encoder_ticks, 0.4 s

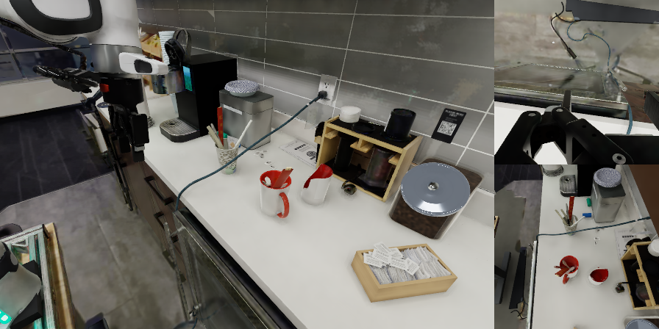R joints -3 -35 -2 -144 -10 104 -7, 332 -66 444, -16 -14 -98, -11 99 -13, 74. Camera 245 -581 722, 52 65 -55, 78 -62 1
2016,1651,2028,406,1936,3227,1965,74

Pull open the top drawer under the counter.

2065,1885,2093,400,1922,3480,2019,30
